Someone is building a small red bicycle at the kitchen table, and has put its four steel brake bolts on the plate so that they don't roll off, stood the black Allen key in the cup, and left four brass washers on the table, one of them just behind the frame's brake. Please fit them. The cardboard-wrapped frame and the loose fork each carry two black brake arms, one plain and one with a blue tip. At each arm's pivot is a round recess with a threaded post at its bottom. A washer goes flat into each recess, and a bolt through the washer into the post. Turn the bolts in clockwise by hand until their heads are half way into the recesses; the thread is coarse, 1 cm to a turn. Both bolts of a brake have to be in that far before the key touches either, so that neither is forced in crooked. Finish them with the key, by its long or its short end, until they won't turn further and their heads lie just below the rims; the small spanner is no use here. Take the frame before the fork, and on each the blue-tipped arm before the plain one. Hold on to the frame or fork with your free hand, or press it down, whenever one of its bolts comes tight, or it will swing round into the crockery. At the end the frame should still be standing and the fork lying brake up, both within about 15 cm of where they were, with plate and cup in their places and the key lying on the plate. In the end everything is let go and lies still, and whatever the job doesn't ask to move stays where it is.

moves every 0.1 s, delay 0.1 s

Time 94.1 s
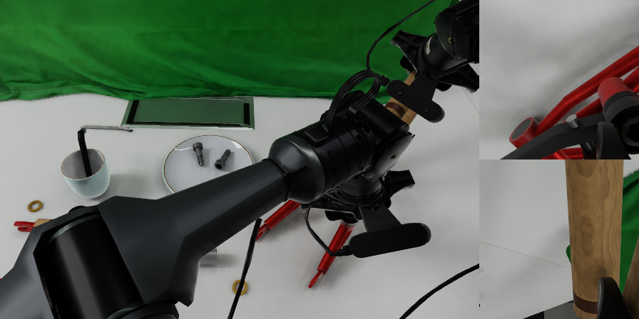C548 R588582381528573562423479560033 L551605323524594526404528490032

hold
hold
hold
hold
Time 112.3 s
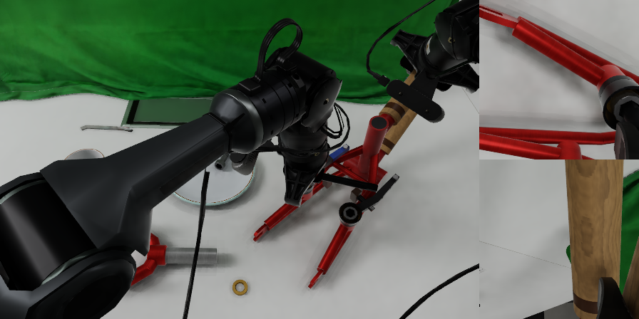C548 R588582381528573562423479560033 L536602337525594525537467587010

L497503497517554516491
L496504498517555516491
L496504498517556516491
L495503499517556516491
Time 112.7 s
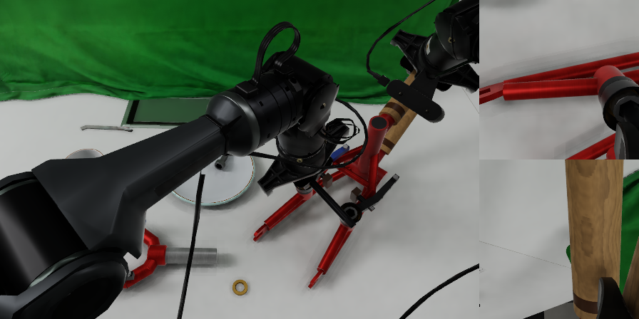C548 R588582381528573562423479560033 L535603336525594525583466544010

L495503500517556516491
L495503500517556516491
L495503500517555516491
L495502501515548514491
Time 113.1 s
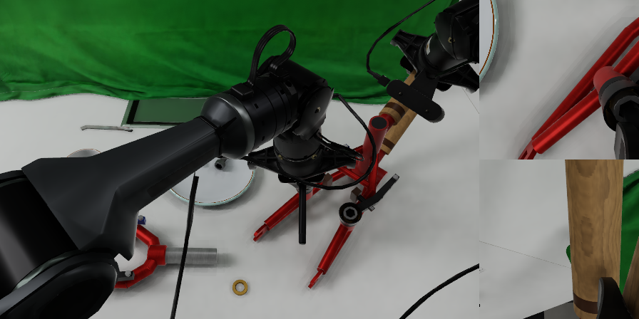C548 R588582381528573562423479560033 L534603336525594525596481478010

L496502501513542512491
L497502501511537511491
L497502501510535510491
L500500500500500500491
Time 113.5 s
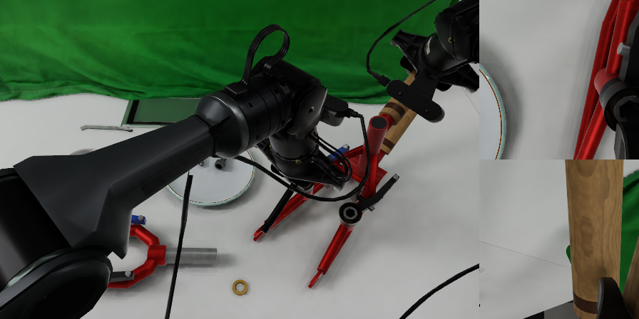C548 R588582381528573562423479560033 L533603336525594525577496436010

L500500500500500500491
hold
hold
hold
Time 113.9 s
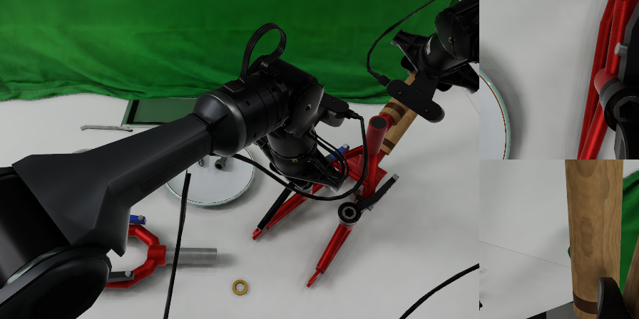C548 R588582380529574561424479561033 L533603337525594525576496435010

L500500499498491498491
L501500499494480495491
L501499499494481495491
L501497498496488497491
L499493498499495499491
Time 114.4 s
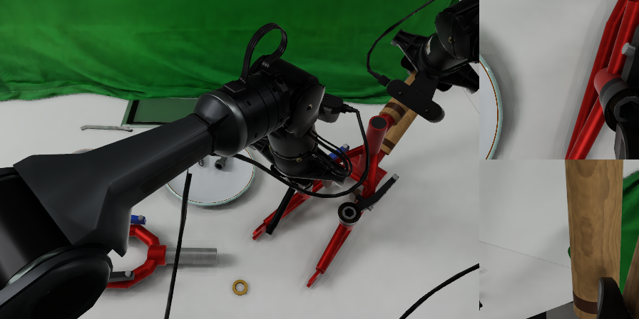C548 R588582380529574561424479561033 L533603337526594524584491446010

L499488497499497499491
L497483495
L496477494
L496476492500496499491
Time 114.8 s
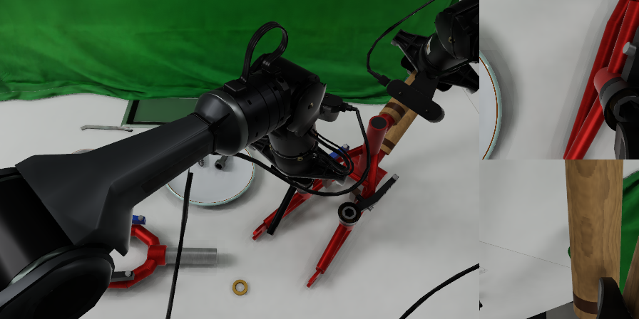C548 R588582380529574561424479561033 L533603336525594524584491447010

L497476491500495499491
L510478478497487496491
L521481465494479494491
L533484451492470492491
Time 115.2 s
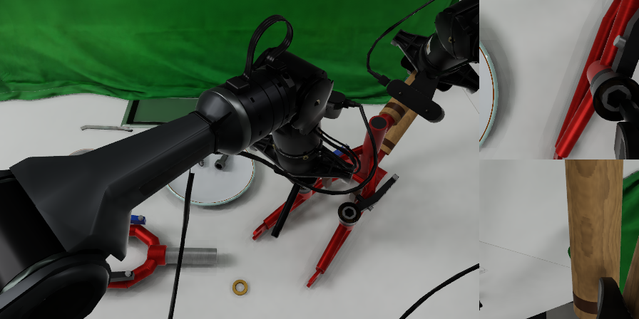C548 R588582380529574561424479561033 L534601333524594524588489454010

L539486442491465490491
L529488454493470492491
L518491468495478494491
L506491486497487497491
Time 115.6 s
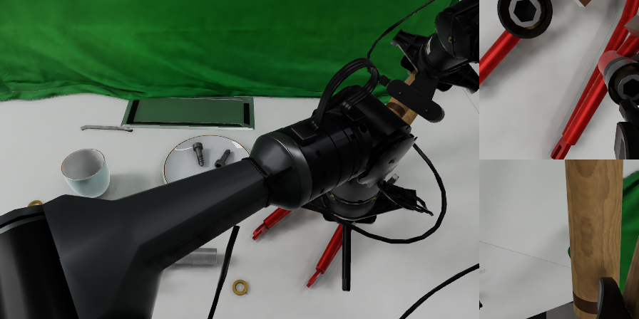C548 R588582380529574561424479561033 L547600316524594524596479483010

L498492496499492499491
L496491499500495500491
L495490500500496500491
L495490500500496500491
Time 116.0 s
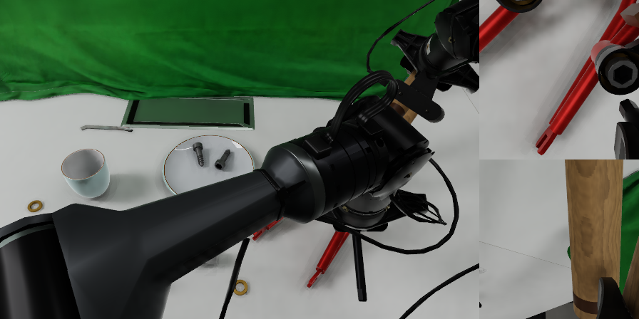C548 R588582381528574562423479561033 L549600315524594525597478490010

L496490499500497499491
L497491499
L498492499
L498494499
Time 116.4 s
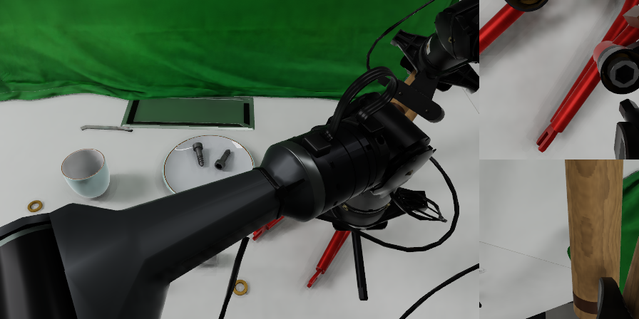C548 R588582381528574562423479561033 L548599315523594525597478492010

L498498500
hold
hold
hold
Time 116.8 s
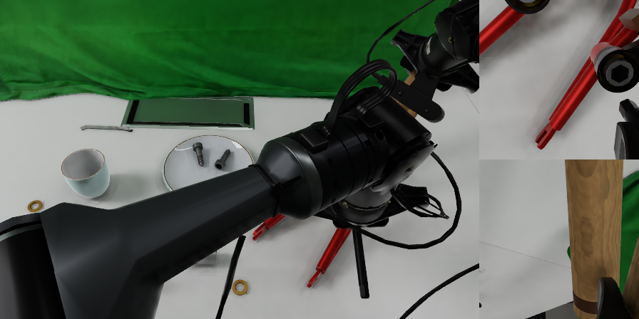C548 R588582381528574562423479561033 L548597315524594525597477492010

hold
hold
hold
hold
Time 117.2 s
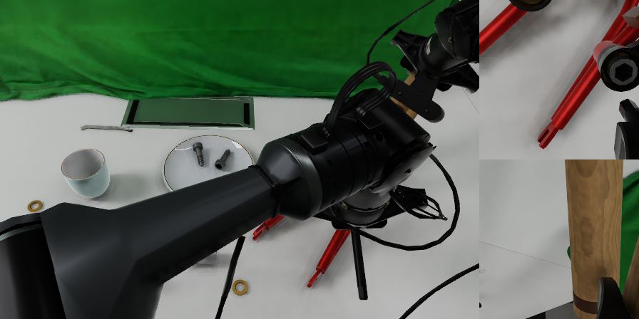C548 R588582381528574562423479561033 L547598314523594525597478492010

hold
L502500502498493498491
L502500503496486495491
L504500507492470490491
L506502510488457486491
L507503513486451483491
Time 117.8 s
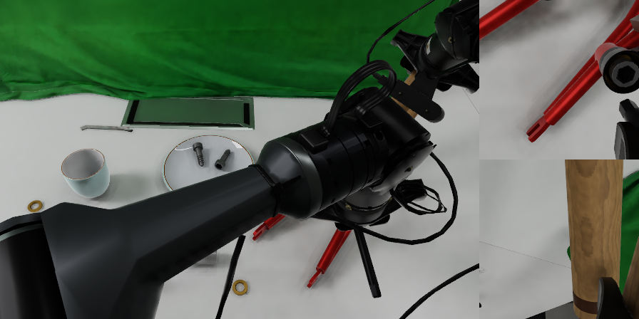C548 R588582381528574562423479561033 L548597315524594526595472513010

L506505513486450484491
L506505510489463488491
L506505506492476492491
L503504503496489496491
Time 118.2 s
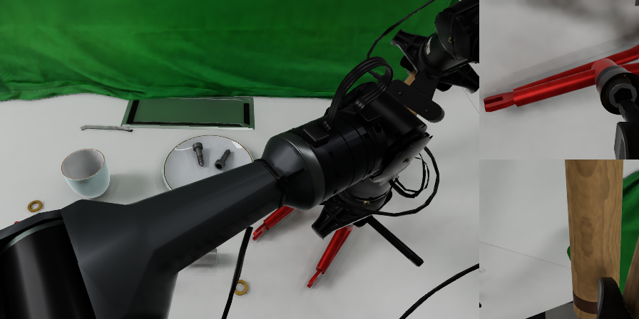C548 R588582381528574562423479561033 L550598319526593527571462560010

L501504501498495498491
L501503500
L501503500
L502502501
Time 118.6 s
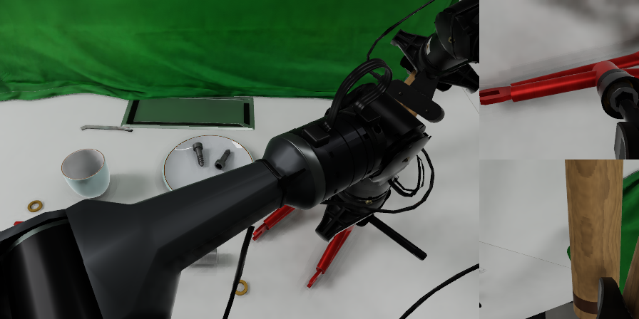C548 R588582381528574562423479561033 L550599319526593527566463565010

L502502501
L502501501
L502501500
hold
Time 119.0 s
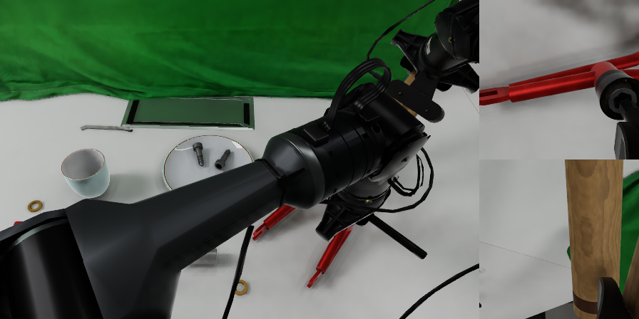C548 R588582381528574562423479561033 L550599320526593527566462565010

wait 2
L501501501
L501500501
L501499501
L501498501
L500498501
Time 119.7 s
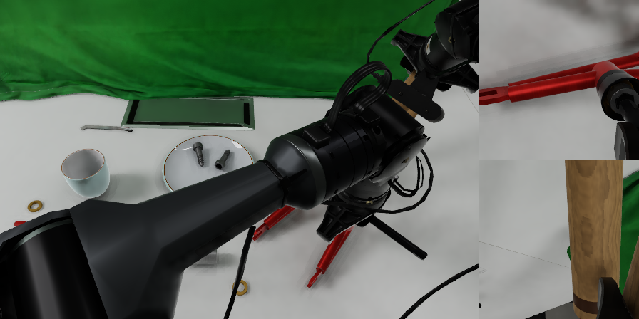C548 R588582381528574562423479561033 L550599320526593527566462565010

hold
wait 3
L499500501
L499502501
L499503500
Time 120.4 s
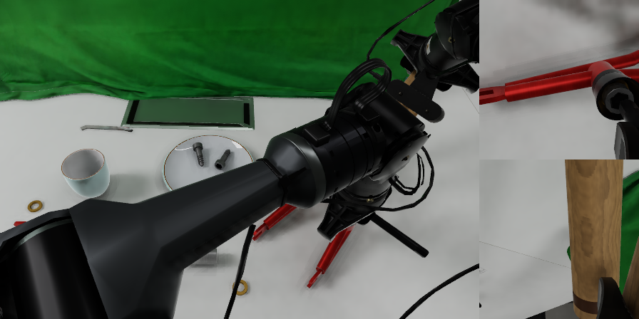C548 R588582381528574562423479561033 L550599320527592527565462565010

L499505500
L499507499499500502491
L499507499
L500505499
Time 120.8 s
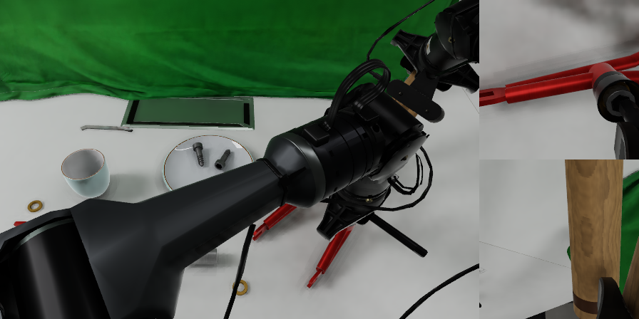C548 R588582381528574562423479561033 L550600320526593527565462566010

L500505500
L501506501
L500505501
L500504501
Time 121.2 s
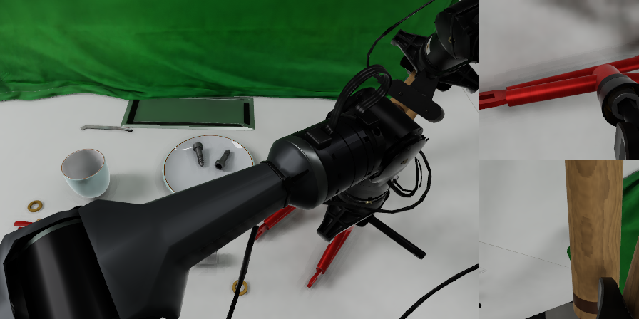C548 R588582381528574562423479561033 L551601320526593527566463566010

L500504500
L500502500
L500502500
L500502500
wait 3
L499502499505518505491
L498502498511536511491
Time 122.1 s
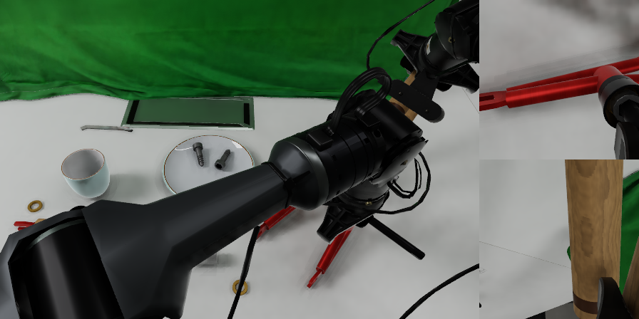C548 R588582381528574562423479561033 L551602321525593527567463564010

L497503498515549515491
L496502499517553516491
L495502499517554516491
L495501499517554516491
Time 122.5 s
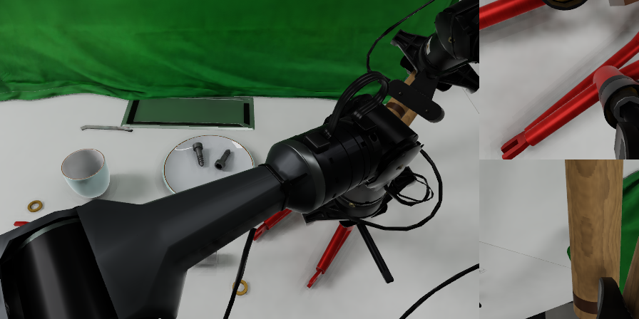C548 R588582381528574562423479561033 L550603320525593526594469517010

L496501500517554516491
L495501501517554517491
L495501501517554517491
L496501502516554516491
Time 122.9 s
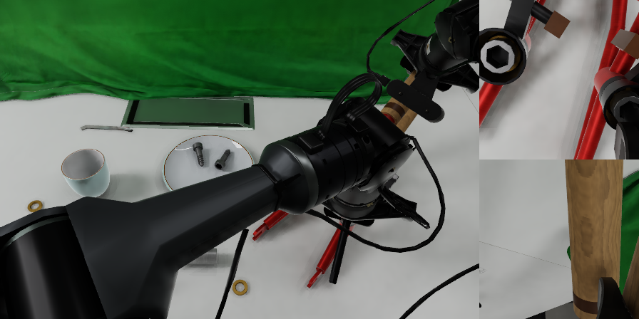C548 R588582381528574562423479561033 L549603321525593527588489455010

L496500502514548514491
L496500502513542512491
L497500502511537511491
L497500502511536511491
